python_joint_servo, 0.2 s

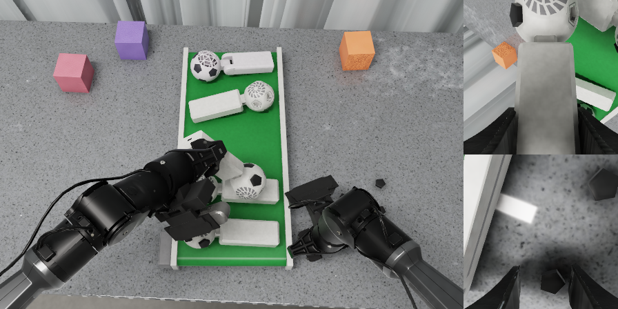R joints 34 83 -57 0 64 15, 206 -151 18, 4 4 -100, 41 -91 -2, 37. L joints -42 75 -67 6 35 114, 297 52 210, 63 -47 -62, -7 76 -65, 44. Camera -1 0 850, 42 2 -91, 3 -100 -1
right.servo_j([0.598, 1.452, -0.991, 0.002, 1.111, 0.261])
right.gripper.move(0.037)
left.servo_j([-0.735, 1.317, -1.169, 0.099, 0.619, 1.995])
left.gripper.move(0.044)

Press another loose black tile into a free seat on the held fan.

right.servo_j([0.593, 1.450, -0.994, -0.005, 1.141, 0.265])
left.gripper.move(0.000)
